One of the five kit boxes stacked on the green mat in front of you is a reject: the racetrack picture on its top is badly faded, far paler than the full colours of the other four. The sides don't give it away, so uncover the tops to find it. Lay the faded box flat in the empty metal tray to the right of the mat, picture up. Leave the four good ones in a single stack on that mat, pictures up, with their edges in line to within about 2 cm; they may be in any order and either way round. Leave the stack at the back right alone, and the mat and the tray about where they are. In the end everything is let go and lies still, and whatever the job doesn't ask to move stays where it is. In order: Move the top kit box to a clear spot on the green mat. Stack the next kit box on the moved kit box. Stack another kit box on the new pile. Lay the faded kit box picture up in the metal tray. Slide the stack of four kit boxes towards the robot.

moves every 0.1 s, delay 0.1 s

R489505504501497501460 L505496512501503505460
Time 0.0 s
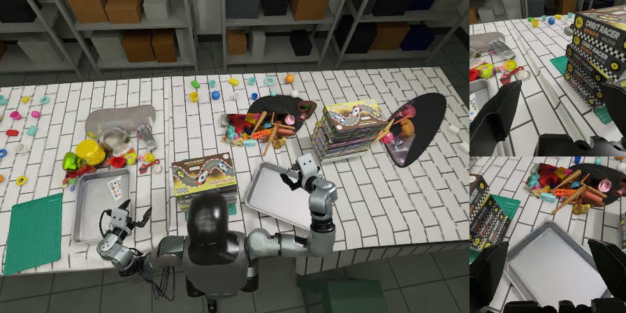C560 R550698352464559572590504542082e562692288 L414722330534524591594500465082e413740275

R477510508503494502460 L510491523501506510460
R457519513504489503473 L518488538501510517473
R446525516505486504492 L523490545501512521492
R437528518506483506500 L529497548501514522500e486481528
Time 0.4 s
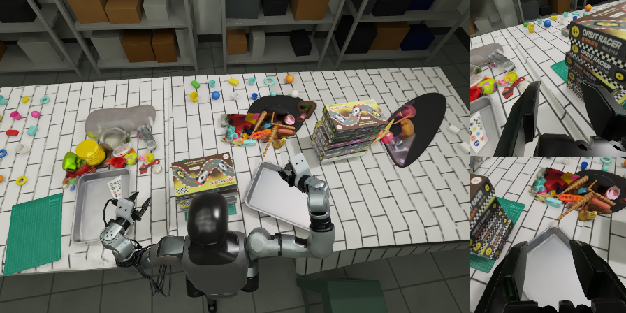C560 R542702356459556572587503548042e562693288 L418718339538526589589514458042e409737282

R434527519508483507500 L532504548500514522500e490482522
R435527519509483507500 L527506541500514517500
R436525518509483507500 L518504535501513514500
R447519515508487507500 L514502516501506509500
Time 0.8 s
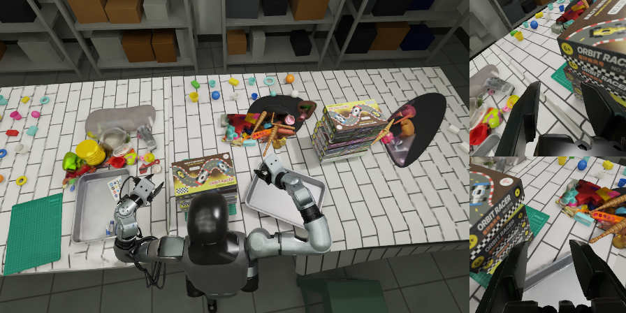C560 R521714364442548565575502566041e562693292 L428718354545535582575536444042e405731291

R457513513508490506500 L515496502503499506500
R477504509506495504500 L512496495502498503500
R490498505504497502500 L505498496
R499495502 L498498500
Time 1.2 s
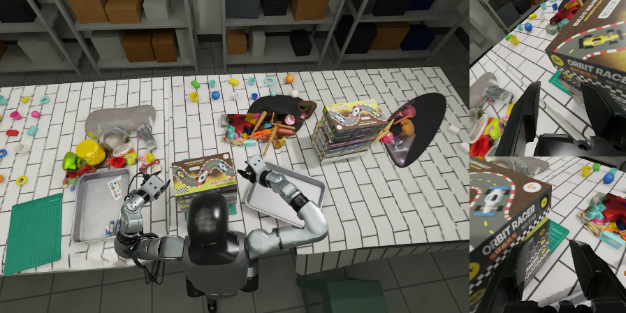C560 R507720368432541560567503574041e561691301 L433718356545537581570541442042e405729294

R500496502 L498496500
R499496501 L498496500
R500497501 L498496500
R499497501 L499497500
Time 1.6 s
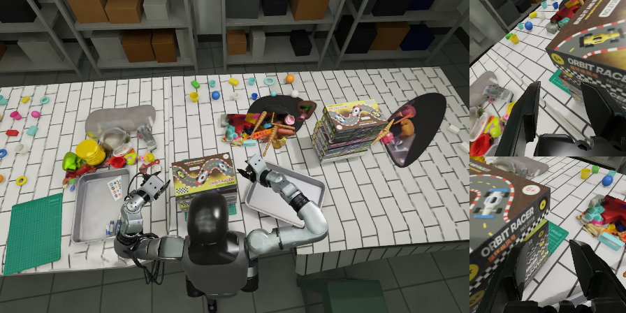C560 R507719368432541561567502574041e561691301 L433718356545537581571541442042e405729294

R499497501
R500498501
hold
hold
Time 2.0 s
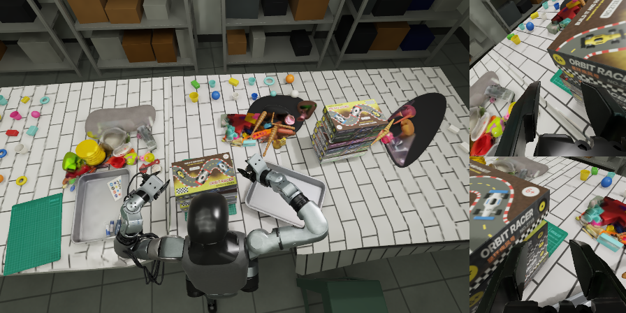C560 R507719368432540561567502574041e561691301 L433718356544537582571542443042e405729294

hold
R491499497 L508499502
R483499494 L516499504
R475497488500496501500 L523504500498505500500
R474496484498493503500 L524510496496508500500
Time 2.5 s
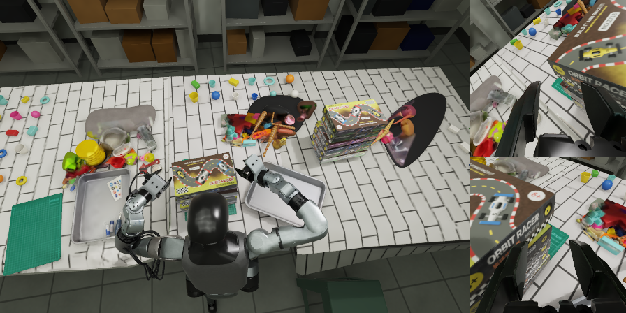C560 R504718368432540561567499575041e560690302 L436715357544534583571544444042e405728297

R482493487499494503500 L517507495496507499500e497494495
R484490488499494503500 L515501496497507499500e496491492
R484484488499493503500 L514495495497508499500
R485481489499493504500 L513489495498508498500
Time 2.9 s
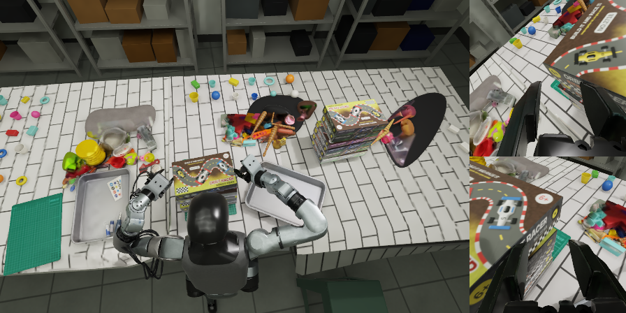C560 R503717367433540562568499574039e560690302 L437716357543536583571543445040e404726297

R485484490499493504500 L513491495499508498500
R485491489499492504500 L513497496499507498500
R485495489499492503500 L513501496499507498500
R485495489499492503500 L512500496500507499500e499499497
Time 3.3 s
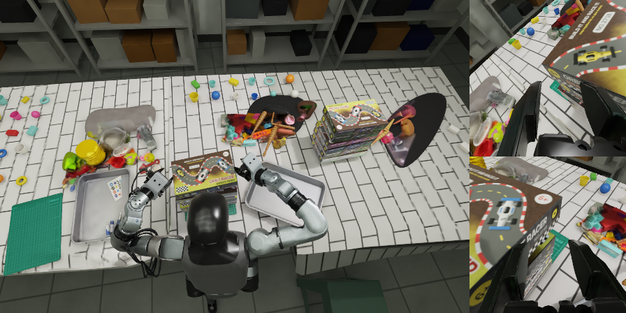C560 R503714367433540563568499573039e560689302 L437713357544536582571542444040e403723298

R485495489499492503500 L512500496500507499500e499499496
R485495489499492503500 L512499496500507499500
R485495489499493503500 L512496497501507498500
R485496489499493503500 L512497497501507499500
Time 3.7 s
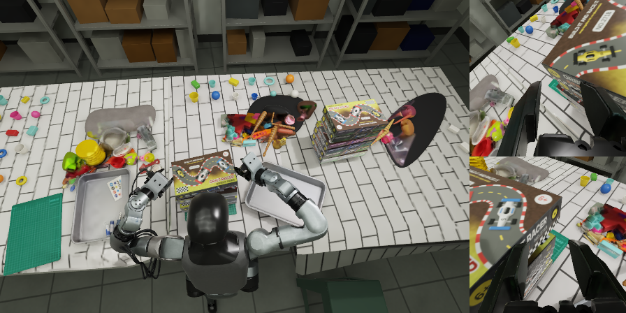C560 R503714367433540562568499574039e560689302 L437714357544538582571542443040e403722297

R485496489499493503500 L512498497501507499500
R485496489499493503500 L512498497501507499500
R485496489499492503500 L512498497501506499500
R483495498500491503500 L512496504502505499500
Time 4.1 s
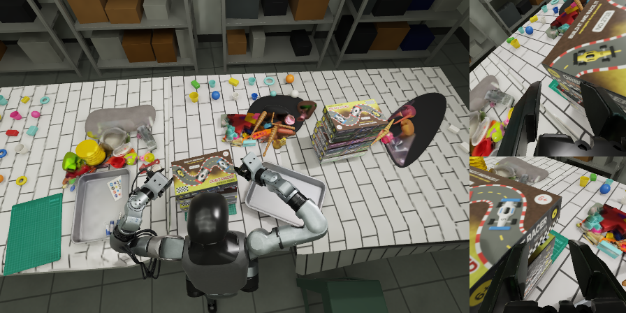C560 R503714367433540563568499573039e560689303 L437714357544537582571542443040e403722297

R482493508501489503500 L513494510503504498500
R481488524502489504500 L514491526503505498500
R481484534503490504500 L515487537503506498500e499475508
R479481539502492504500 L514486549502509497500e500465510
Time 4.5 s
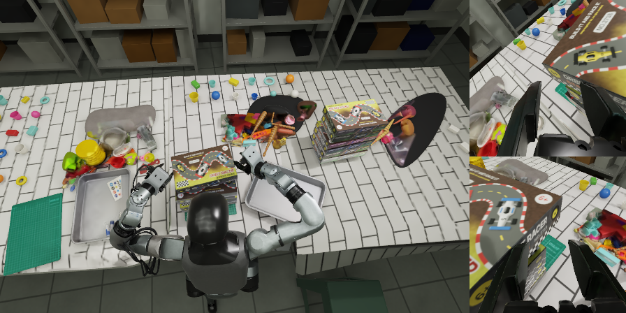C560 R502713376431539561566499575039e557688309 L437711363541535584572544447040e403719300

R477479539502494504500 L513487554502512495500
R475483532500496504500 L513493551501514495500
R473488524499496504500 L512505546498515497500
R471493517499495505500 L510520539495514499500
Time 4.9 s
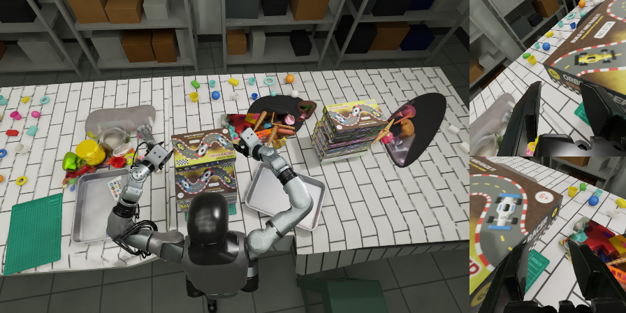C560 R502711392434539564569497572039e550688321 L436704382544530585571546447040e405709306

R468496514500495506500e481511522 L509522533496513500500
R466506512499495506500e482517521 L509527529497513499500
R465513511500495505500 L510529527498513499500
R467522507498494504500 L512539522497513498500
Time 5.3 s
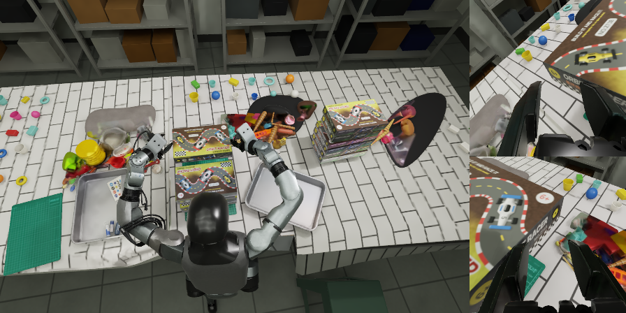C560 R499718401437543565572501569039e544692328 L433714395549535580569541440040e409713316

R468531504497493504500 L515545516496512498500
R473538499496493504500 L521551508495511497500
R477542495495492504500 L525553502495510497500
R478541491501492505500e496534505 L528549497501510497500
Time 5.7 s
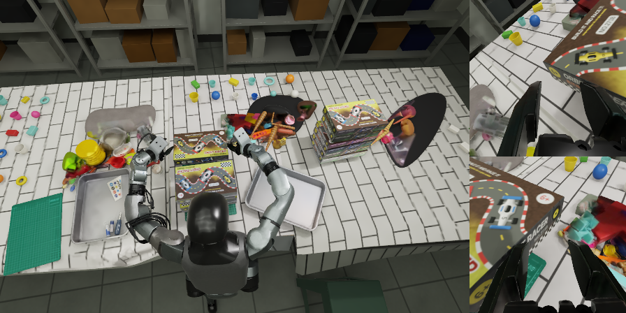C560 R497736404439548563574506567039e540701334 L430734401550542575568535435040e413720320

R478539489506492506500e499537501 L527543495508509497500
R476526489512492507500 L526530496513509498500e507533491
R473513491515492507500 L523516498517508499500e509529493
R472506491512492507500 L521507501514508499500
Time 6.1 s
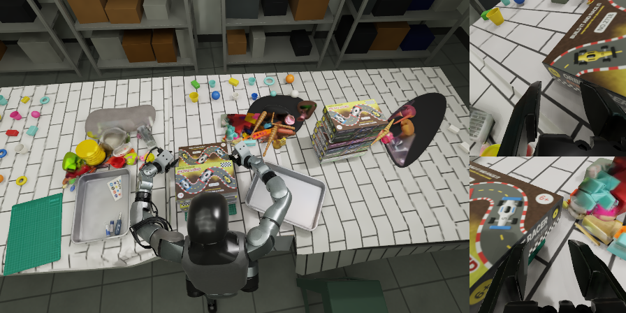C560 R498755402439546564574504567039e540714333 L431755398551542575567536435040e414730317

R471506491507491506500 L522504501510508498500
R473500491503491505500 L523501501505508497500
R473495490501490504500 L524500499502508497500
R473495488500490504500 L524500498501508497500
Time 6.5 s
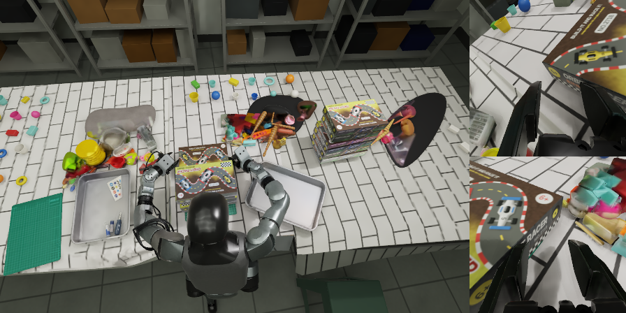C560 R497759403438539568574500567039e539719333 L431757399551535579566543439040e416734316

R473495488500490504500 L524500498500508497500
R473495488500490503500 L524500498500508498500
R474495488500491503500 L524500498500508498500
R474495488500491503500 L524500498500508498500
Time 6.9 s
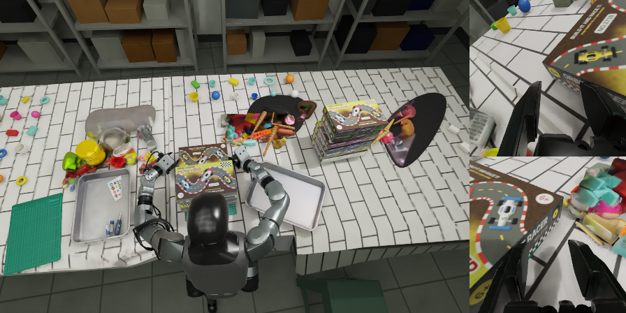C560 R497759403438539568574500567039e539719333 L431757399551534579566543439040e416734316

R473495488499491504500 L524500498500508497500
R492496494499495501500 L507500498499504499500
R511496501499500499500 L489500497498499501500
R512489500496501500500 L491493487498498496500
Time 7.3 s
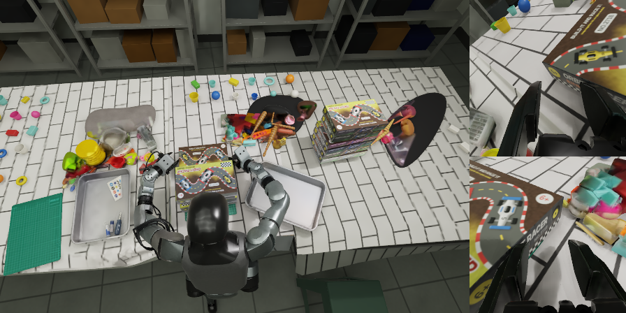C560 R498759403437540567573501568039e540718333 L431757399551535578566542438040e415734315

R514482502494504500500 L491482479500496491500
R522473487493505504500 L500465464504493482500
R527467471494504508500 L508455453508491476500
R520460451498499506500 L515449445511491474500
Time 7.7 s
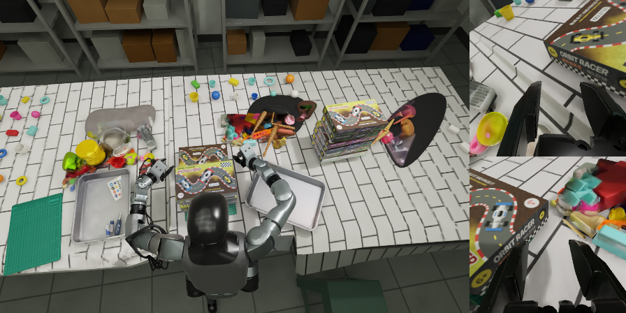C560 R506752401441543568577504564040e546712329 L425756388548534581575533442040e409733304

R505456438500493503500 L519440446515491474500e496494433
R495458430501492500500 L518436446516491478500e505497434
R489461427502494498500 L514436446515490482500
R486472434502495499500 L514446455512492488500
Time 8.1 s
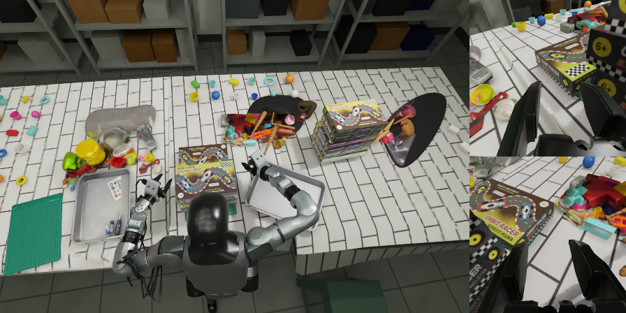C560 R513737382439541568576504565040e559700313 L428744366542515590589512456040e406730279

R486482442501495500500 L516455463510494490500
R488492465500496501500 L512472480507498495500
R492497483 L507486491504500498500
R496501495 L503494498
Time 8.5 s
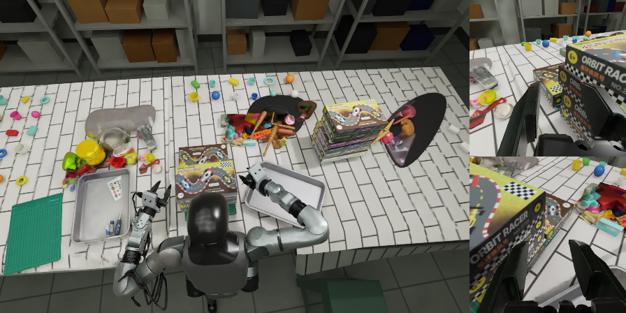C560 R509730366437539567573500568040e562693299 L431732355536503593593506464040e411728265

R500501498 L501497498
R500501498 L501498498
R500501498 L501499498
R500501499
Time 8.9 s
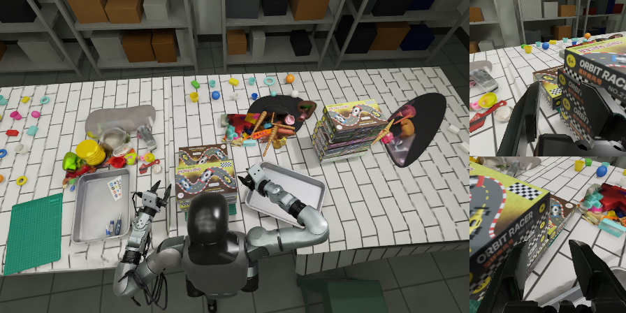C560 R508730365436539566572501569040e562693299 L431730355536501593593507464040e411728265

hold
hold
hold
R493501498 L509499502
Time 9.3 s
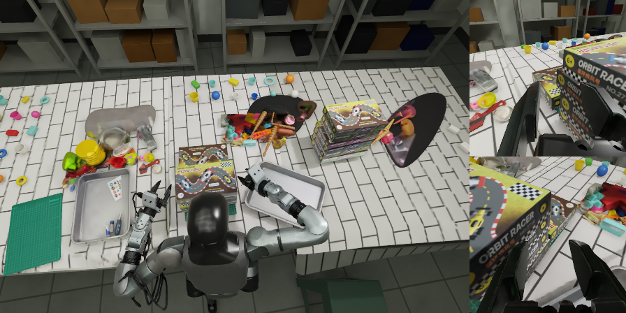C560 R508730364436539566573502569040e562693299 L432730354536501593593507464040e411728265

R485501496 L518499503
R477498491499496502500 L526499501499504499500
R473494487500492503500 L529499497499508499500
R481491489500493503500 L520497497500507500500
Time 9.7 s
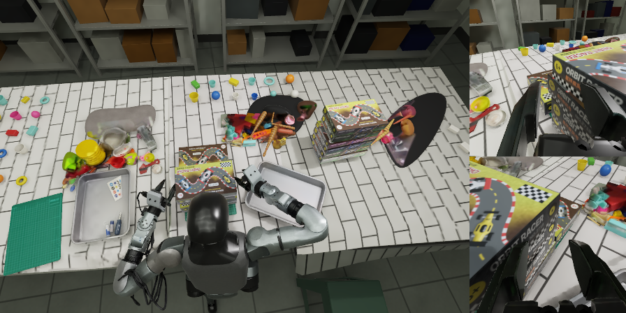C560 R505730364437540566573502568040e562694301 L436729355536500593593506464040e410729266

R483488491501492503500 L518494496500508500500
R484483490501492504500 L517489496500508500500
R484478491501492504500 L516483496500508500500
R484482491501492504500 L516487496500508500500e494488504
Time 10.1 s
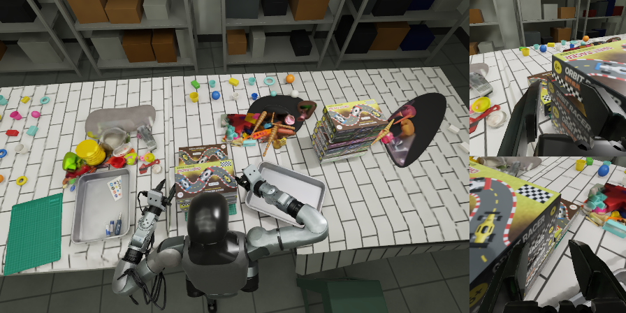C560 R505728364438540567574501568039e562693301 L437727355536500593593506464040e409728266

R483489491500492504500 L516493497500507500500
R484492491500492504500 L516496497501507499500
R484492491501492504500 L516496497501507499500
R484493491501492503500 L516497496501508499500
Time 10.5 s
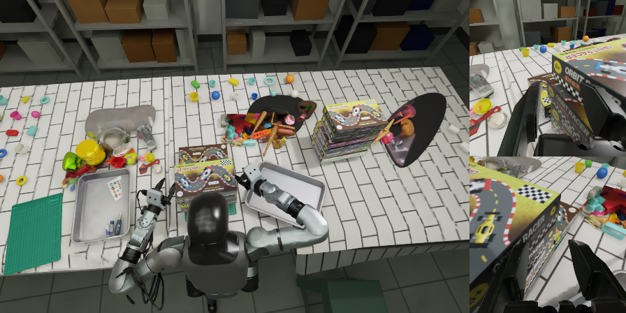C560 R504726364438540567574502567039e562693300 L437726355536501593593506464040e408725266

R484493491501492503500 L516497496501508499500
R484493491501492503500 L516497496501508500500
R484493491501492503500 L516498496501508500500
R484493491501492504500 L516498496501507500500
R478491496503493504500 L510495504503509500500
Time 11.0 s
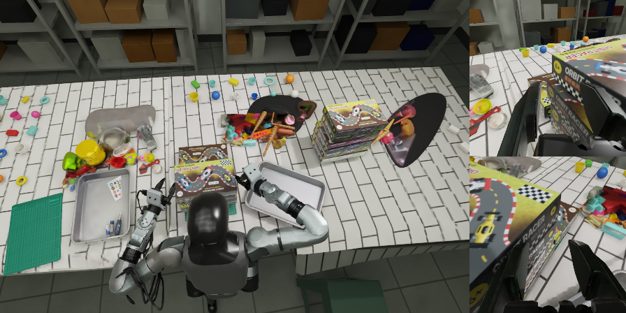C560 R505726364438540567574502568039e561693300 L437725355536501593593506464040e408725267

R473488501505495504500 L504493512505510501500
R469484511509495505500 L500491523508511502500
R468481518511495506500 L499492529509511502500
R470480531512494506500 L502493539509509503500
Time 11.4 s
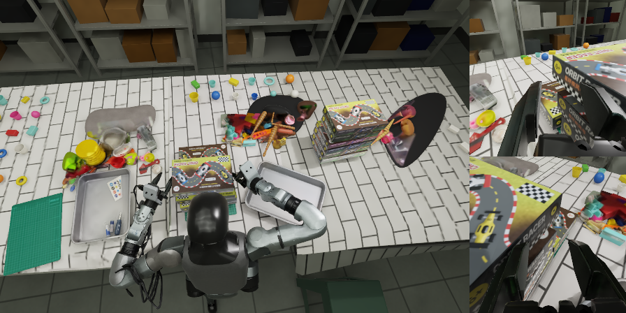C560 R501725368439537570576499566039e561694306 L433722362538494592592509463039e406727273

R473478541513492505500 L505496546507508503500
R474478549508492505500 L508500551502507502500
R473480550503491504500 L508506553496507500500
R473487546498491503500 L511516550490508500500
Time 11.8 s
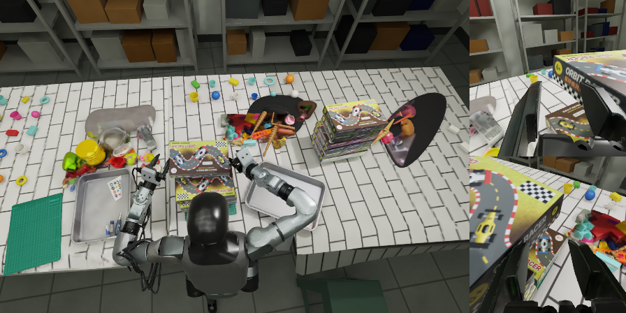C560 R498723385440531574576495564039e556698318 L430717380538483591592513463039e405729291

R473493541495491502500 L513523546486509500500
R473499530495491502500 L514530535487509500500
R474502521497491503500 L516533525488509500500
R474511510499490504500 L518540514492508501500
